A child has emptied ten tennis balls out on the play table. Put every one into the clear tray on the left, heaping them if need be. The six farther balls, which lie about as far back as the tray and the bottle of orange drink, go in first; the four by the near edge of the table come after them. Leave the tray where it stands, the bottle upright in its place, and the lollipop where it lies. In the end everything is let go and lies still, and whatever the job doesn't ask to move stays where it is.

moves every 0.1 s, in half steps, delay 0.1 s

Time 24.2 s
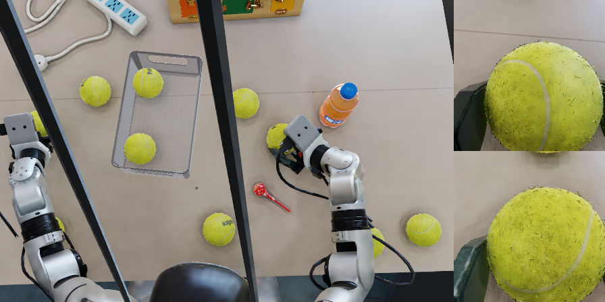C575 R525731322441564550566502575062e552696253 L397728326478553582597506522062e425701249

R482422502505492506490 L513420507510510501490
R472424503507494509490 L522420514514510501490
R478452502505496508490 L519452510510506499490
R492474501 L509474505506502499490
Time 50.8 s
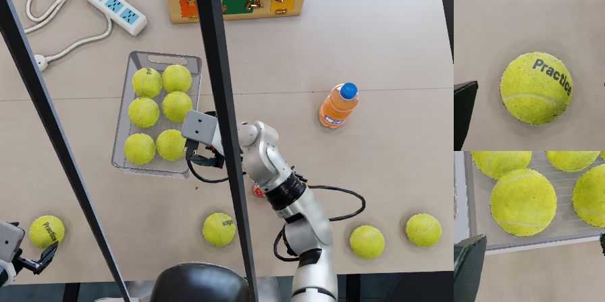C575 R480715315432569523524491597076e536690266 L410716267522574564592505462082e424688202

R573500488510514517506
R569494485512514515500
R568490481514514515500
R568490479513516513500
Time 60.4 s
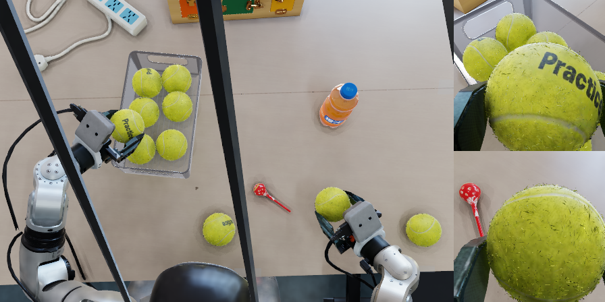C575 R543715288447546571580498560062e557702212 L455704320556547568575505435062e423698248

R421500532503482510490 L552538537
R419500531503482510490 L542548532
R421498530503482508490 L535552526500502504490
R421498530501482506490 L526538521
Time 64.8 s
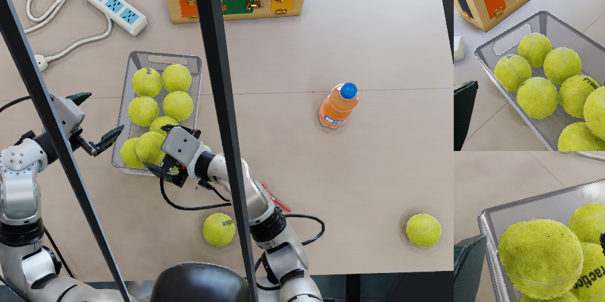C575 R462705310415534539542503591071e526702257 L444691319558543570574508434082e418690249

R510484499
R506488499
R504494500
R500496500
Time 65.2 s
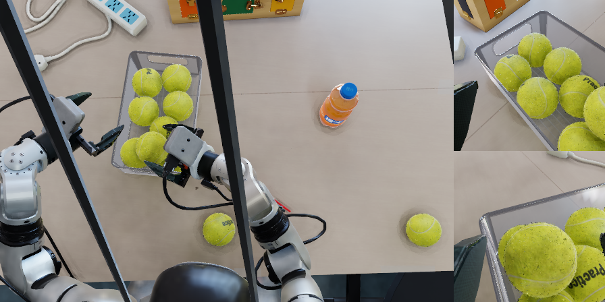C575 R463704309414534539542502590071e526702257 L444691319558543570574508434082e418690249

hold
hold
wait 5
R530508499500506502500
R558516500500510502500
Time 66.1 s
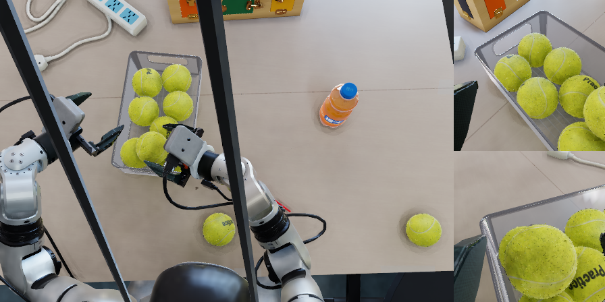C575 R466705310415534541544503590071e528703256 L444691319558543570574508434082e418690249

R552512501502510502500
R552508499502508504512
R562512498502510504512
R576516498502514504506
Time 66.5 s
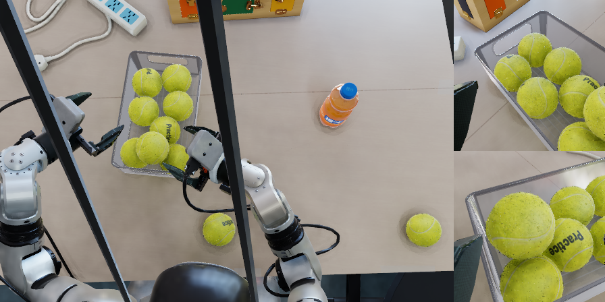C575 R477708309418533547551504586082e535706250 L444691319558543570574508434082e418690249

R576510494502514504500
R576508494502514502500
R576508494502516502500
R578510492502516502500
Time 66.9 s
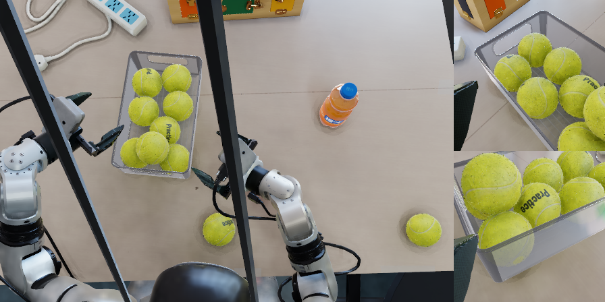C575 R490710309422533553557504582082e541708244 L444691319558543570574508434082e418690249

R579510490502518500500
R579508490502516500500
R579506488500518500500
R581506487500518500500
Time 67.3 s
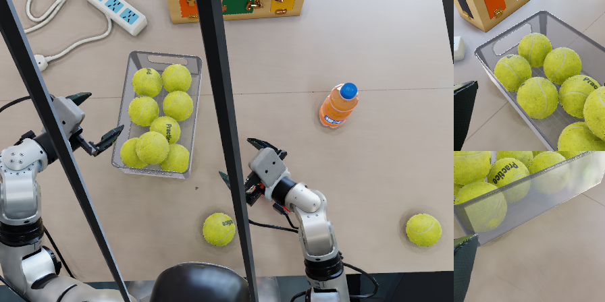C575 R504713307428533561566505575082e546709236 L444691319558543570574508434082e418690249

R581506485500520498500
R581506485498520498500
R582506481498520498500
R582504481498520496500
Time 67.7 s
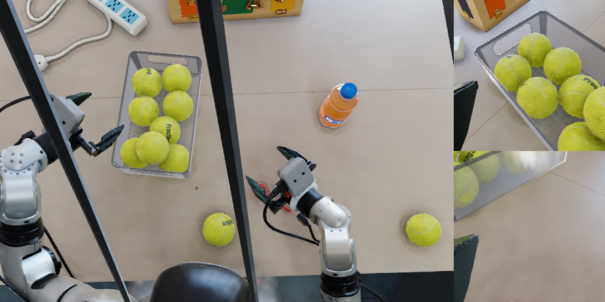C575 R518714304436535569574505567082e550709229 L444691319558543570574508434082e418690249

R584504479498522496500 L511504493500504502500
R584502477498522496500 L521510488500508502500
R584502477498522496500 L528514483500512502500
R584500475495522494500 L546524475498518500500
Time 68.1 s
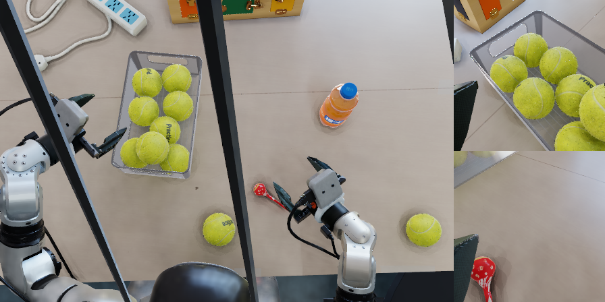C575 R532715300446537575582505556082e552707222 L446691318559543568572509431082e419691249

R584500473495522494500 L561528465498524500500
R583502471493524495500 L570530458496528500500
R585502469493524495500 L572528454496530500500
R585502467493524493500 L569528451496530500500
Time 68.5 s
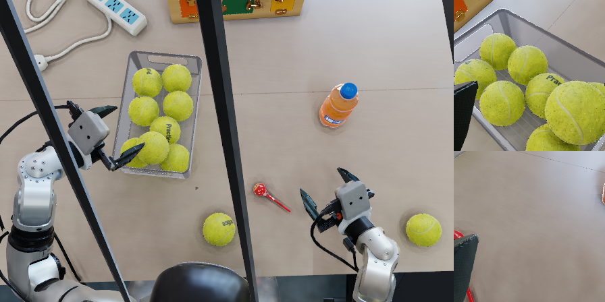C575 R548715295459541581590504544082e554705216 L458697311569545556559509420082e419694247

R585502465491524493500 L569530449494530501500
R587500463491526493500 L567528445494530501500
R588500461489526493500 L566528443494532499500
R586500461489526493500 L562528441492532499500
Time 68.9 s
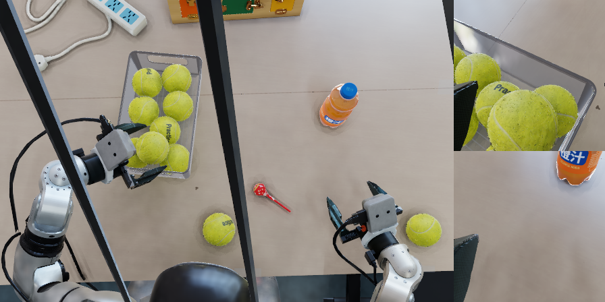C575 R561714290471545584595502531082e556703211 L469701302577548542544507410082e420696246

R586500459489526495500 L560526437492532499500
R586498457489526495500 L557526432492532499500
R588498455489526493500 L557526430490532499500
R588498453489526493500 L553526430490530499500
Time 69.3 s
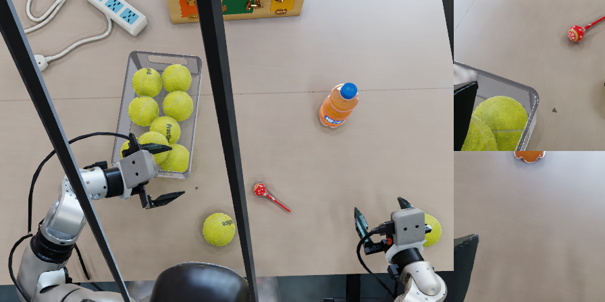C575 R573713284483549585598501519082e557700208 L478705293583550527528504404082e421697245

R588500453487528493500 L551528428490530501500
R586500453487528493500 L547530429490528501500
R561502465489520495500 L531520450494518499500
R555508468491516495500 L526520459494514499500
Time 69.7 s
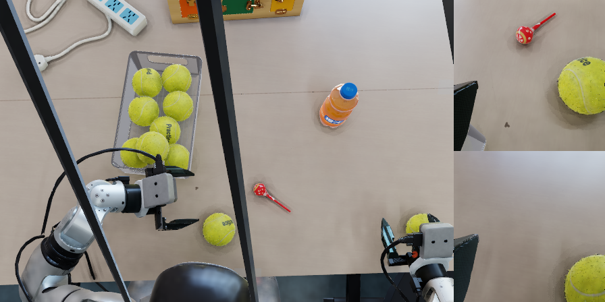C575 R585713278495554584600500506082e559697206 L485709281585551510512499401082e422699244

R553510468491516495500 L524522461496514500500
R555510468489516493500 L526522461496514500500
R545506473491514495500 L521518468496510500500
R538510478491510495500 L518518476496508498500
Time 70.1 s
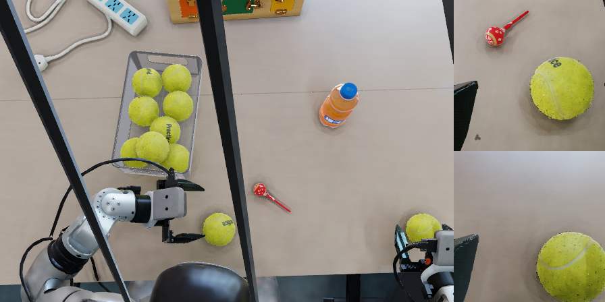C575 R591714275500556583600500500082e560697206 L489712276585552503505498400082e422700243

R532514481493508495500 L514518480496506498500
R528514483493508495500 L514518482e500500496
R523514486493506495500 L513516487e498498496
R523514488494506497500 L510516485496502500500
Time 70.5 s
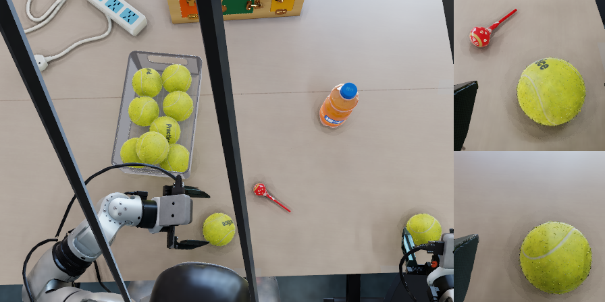C575 R594716274503557582600499497082e560696206 L490715274585553502503499400082e422700243

R523514488494506497500 L512514485494504499500
R523514486494506497500 L510514485496504498500
R519510486493506495500 L509510489
R517506488493504495500 L505506493
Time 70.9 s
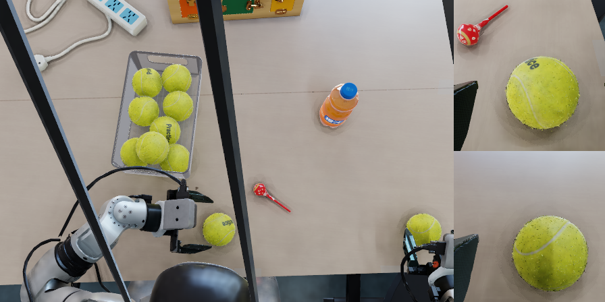C575 R595718274504558582600500496082e560696206 L492716272585553499501497400082e422700243

R513502489496504496500 L506504495
R513502489496504496500 L504502496
R513502489496504496500 L504502496
R513502489496504496500 L504502496
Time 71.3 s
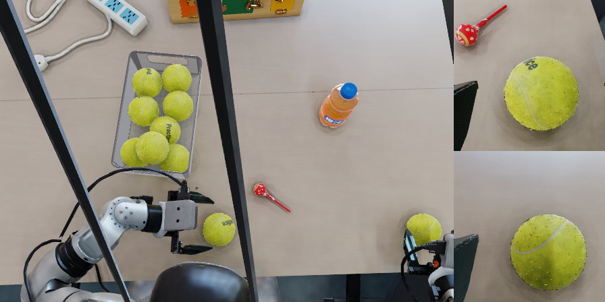C575 R596718274504558581600499495082e560696206 L492716272585553499501497400082e422700242

R511502489496502496500 L504502498
R509500493
R506498495
hold
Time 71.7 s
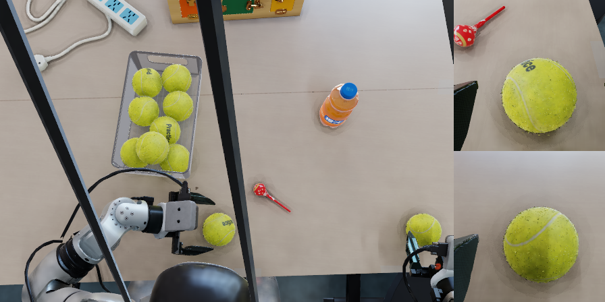C575 R597719272506559580600498494082e560696206 L492717271585552499501496400082e423701242

hold
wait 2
R501528512 L510526497
R503556524 L519552494
R500552520 L517546494
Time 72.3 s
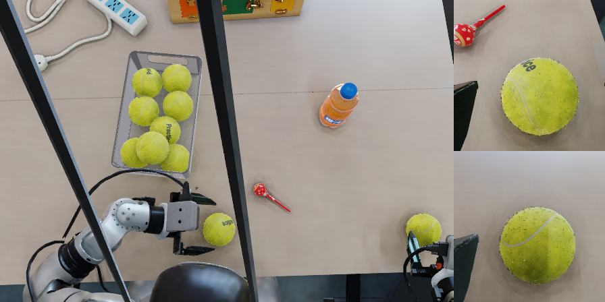C575 R598721274506559581600497495082e560697207 L494720271585552499501496400082e424702242

R499550514 L514540497
R500546516 L514538499
R498542516 L514534499
R497534510 L510526497
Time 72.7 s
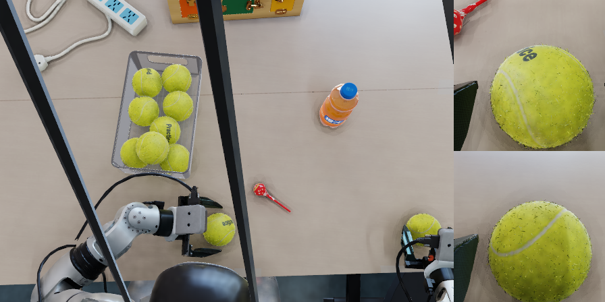C575 R598729277506559580600497494082e560699210 L496727271585552499501496400082e426704241

R495520507500500502462 L506514497500502502462
R494512505500500502462 L504504498500502500462
R494506505500500502477 L502500498500502500476
R494506505500500502483 L502498498500500500482
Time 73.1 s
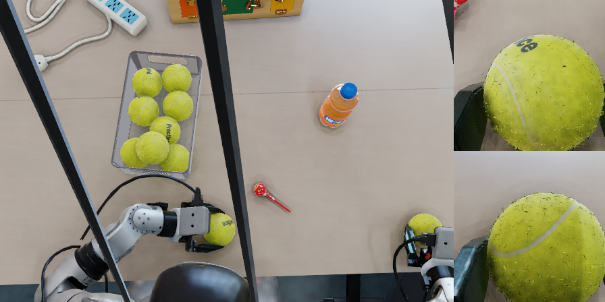C575 R599731277507559580600497494062e559700211 L497729271585553499501496400062e426705240

R494506503500500502483 L502498498500500500482
R494506503500500502483 L502498498500502500482
R494474501502496500490 L500468500502500496490
R494442501504494500490 L500438500501500492490
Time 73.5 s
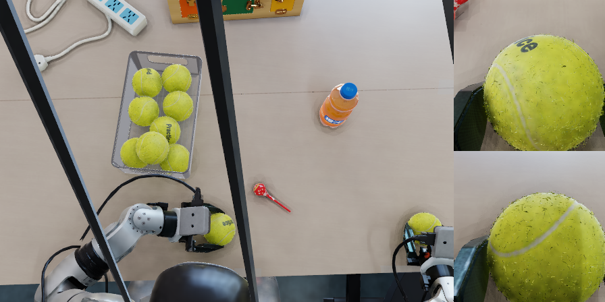C575 R598731277507559580600497494062e560699211 L497729271585553499501497400062e426705241

R489424507506492499490 L497424512503498488490
R484416518512490497490 L496428521505496489490
R485446514508492499490 L496456519503496494490
R495470507506496499490 L499478508
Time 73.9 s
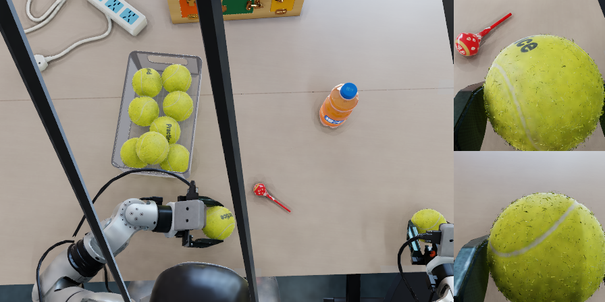C575 R596720279503557582600497499062e561697210 L496717274587549502503499400062e426704242

R500484502 L498494502
R502486502 L500494500
R502488502 L500494500
R500488502 L500496500
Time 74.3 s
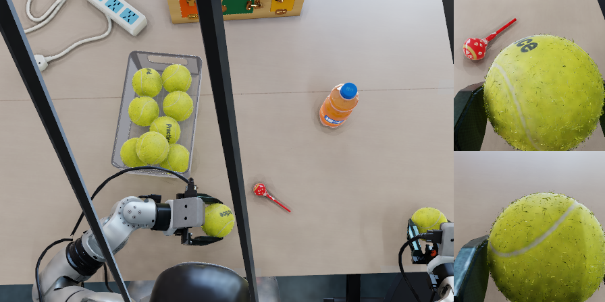C575 R596720279503557582600497499062e561697210 L496717274588548502503499400062e425703243

R500490502
R500494502
hold
hold
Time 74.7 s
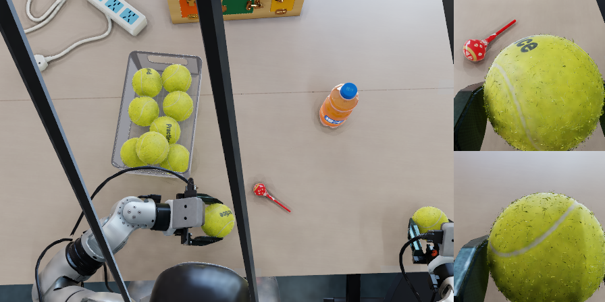C575 R596719279503556583600497499062e561697210 L496717274588548502503499400062e425703243

hold
hold
L495490529502494500490
L490482557506486497490
L490486553504486500490
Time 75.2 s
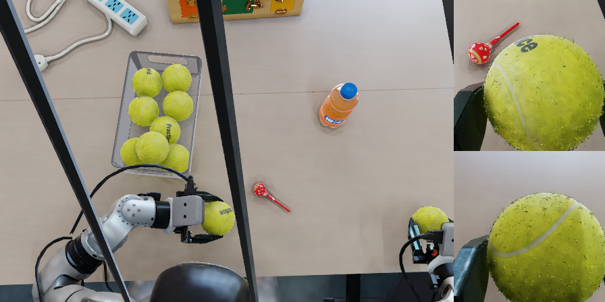C575 R596719279503556583600497499062e561697210 L495714279588547507507502400062e426703245

R498500502 L486486556502484500490
R494498505500498500490 L485480564504482500490
R491498507 L482478574506478497490
R468496523502492502490 L480478577506476497490
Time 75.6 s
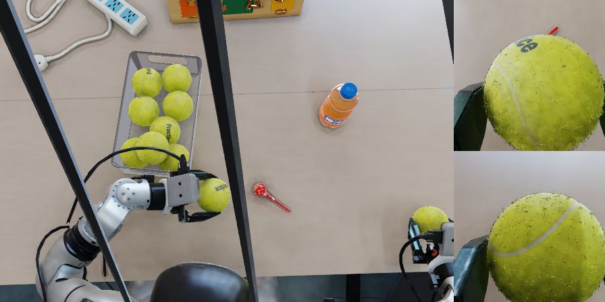C575 R595718280502555583600496500062e561698211 L493711290587546517516505402062e427702250

R446494538506486503490 L476476579506476499490
R434494545509484505490 L476476579506476499490
R430496546507482507490 L472478579504474502490
R427496548507482507490 L466480580504472502490
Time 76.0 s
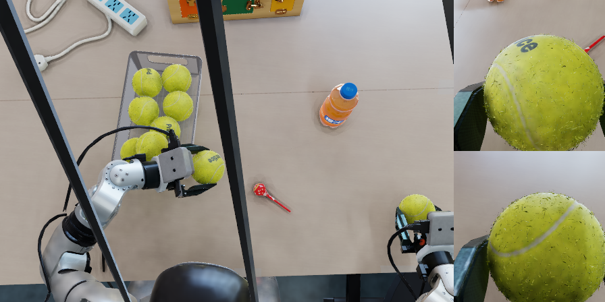C575 R585716288493551586600498510062e560699213 L490706303584545530529509405062e428700255

R426496546507482507490 L464482580504472502490
R424500544507482507490 L460484581506472501490
R422500542507482507490 L456484581506470503490
R422502542505482508490 L458484579506472503490
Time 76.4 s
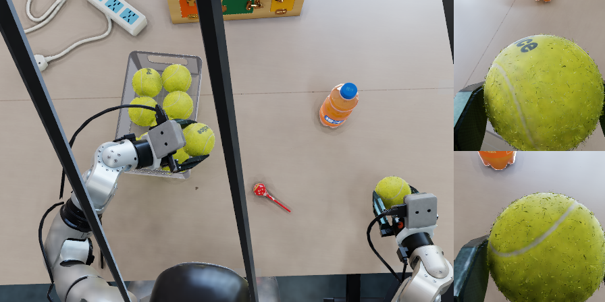C575 R574715295483547587598500518062e559701217 L485704314579545541541511410062e430698259

R420502543505482508490 L456484577506470503490
R418502541505482508490 L452486579507470505490
R418502539505482508490 L452486575507470505490
R418500539505482508490 L450486578507470505490
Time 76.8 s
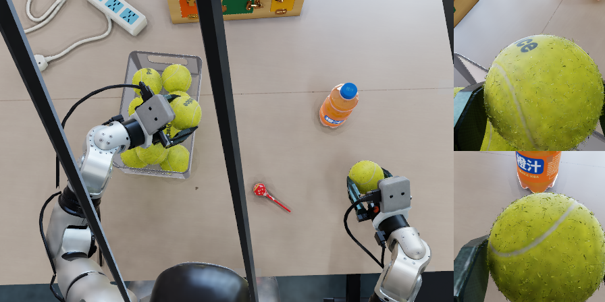C575 R561714302473543586596503528062e557704222 L477701327570545555555515418062e431695263

R416502539505482508490 L450490576507470505490
R417502537505482508490 L451490573507470505490
R417500537505484506490 L451494573507470507490
R415498537503484506490 L449498574507468507490
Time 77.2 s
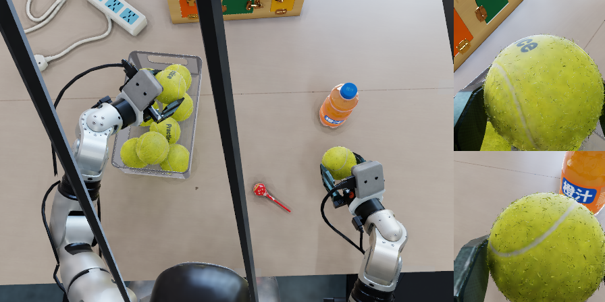C575 R546714310462538584592507538062e553706228 L469700341557545569569519431062e434692268

R415498535503484506490 L449502574507468507490
R413498533503484506490 L460516562505474508490
R413498533503484506490 L469530553505482508490
R413498533500484504490 L477536545503486506490
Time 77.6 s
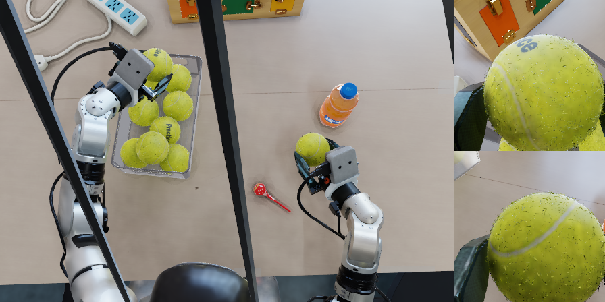C575 R535713315455534582589509545062e550708234 L463703350546545577577522441062e438690271

R413496533500486504490 L485534532505490506490
R411494533500486504490 L494534521505494506490
R411494531500486504490 L501530514505498506490
R413492529498486504490 L501522510
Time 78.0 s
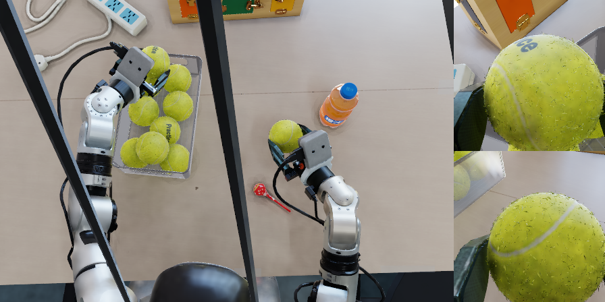C575 R521711321448532579585511551062e545708241 L461711354542545579580523444062e441690273

R410490527498486504490 L503506508
R408488526498488502490 L505494508504500504514
R408488526498488502490 L507490505504500504508
R406484524498488502490 L502466502504504502505
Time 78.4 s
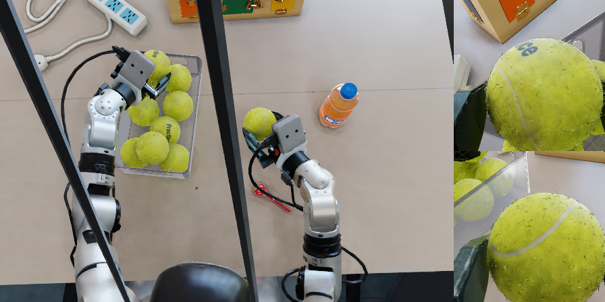C575 R508710326443532576582515555062e539707248 L461713354541545579580523445071e442690273

R404484522498488502490 L498444496502506500500
R406482520496488500490 L495434490502506500500
R405482518496488498490 L483426490504504498512
R405482516496488498490 L470424487504504498512
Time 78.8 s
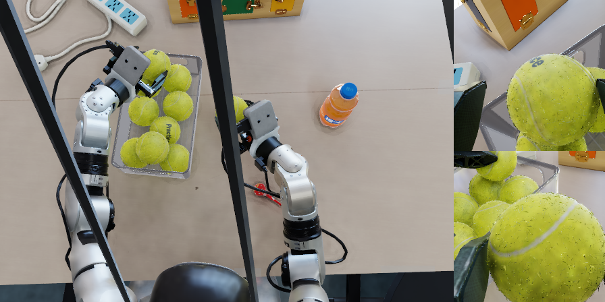C575 R495707331440532573579518558062e532704255 L459704353543545579579524443075e438688272

R405482512496488498490 L458428484502502498507
R403482510494490499490 L452434483
R400480506494490499490 L448446483504498498500
R402482504492492497490 L444454484
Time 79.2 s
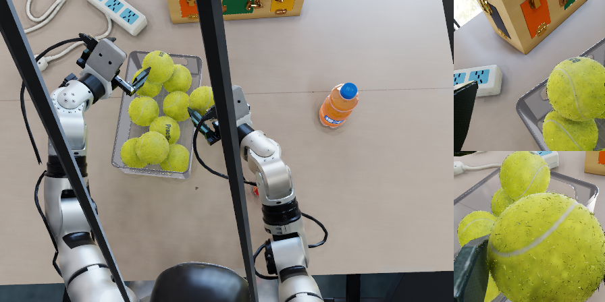C575 R479705333436535568577523560062e523698261 L448693349543544579579524444082e432684270

R404494504492492497490 L452464485
R404504504491494495490 L457472488502498500500
R420506502495494494490 L469482491
R440518502500496496490 L481488496
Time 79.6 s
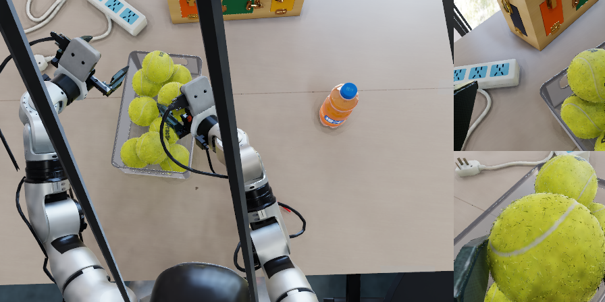C575 R467706335435540564576526560062e516693264 L442689347542543580580524445082e429682269

R454530503502496496490 L492492499
R462530500506494495490 L496494500
R468520499508494495490 L496494500
R471506495508492497490 L496492500
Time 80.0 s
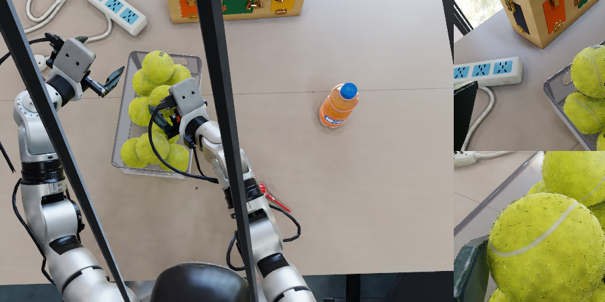C575 R465715336437543565577527557062e513690265 L441689347543543580580524445082e429681269

R471496493508492497490 L498494502
R475494493506492495514 L498496502
R475492491506494495509
R477490490504492496506
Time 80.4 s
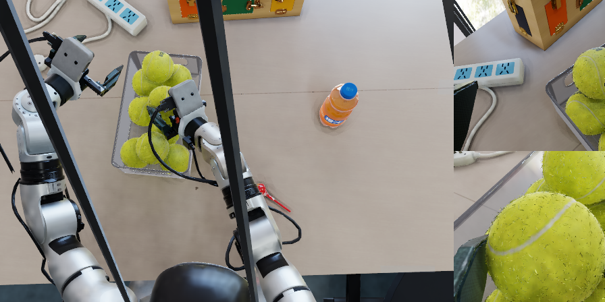C575 R463716336436542565577527558071e513690265 L441689347542542580580524445082e429681269

R477484494506494495500
R477484492506492495500
R479486494508494495500
R485470490508492497500
